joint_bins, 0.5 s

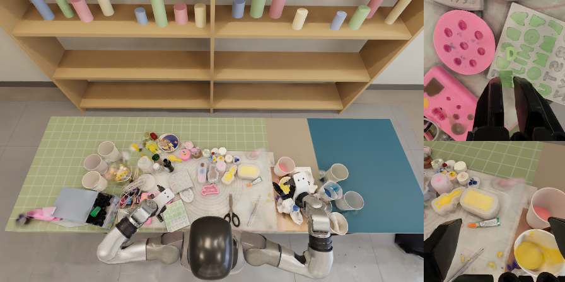R joints 39 -80 -78 -18 85 67 29, 232 -279 210, 73 31 -61, 35 -93 -5, 81. L joints 44 93 57 -48 -75 71 -24, 146 212 64, 17 -20 -97, -75 -66 0, 11. Camera -11 6 1024, 45 0 -89, 1 -100 1

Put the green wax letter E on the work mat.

128 128 128 128 128 128 128 255 102 115 100 131 123 124 134 10
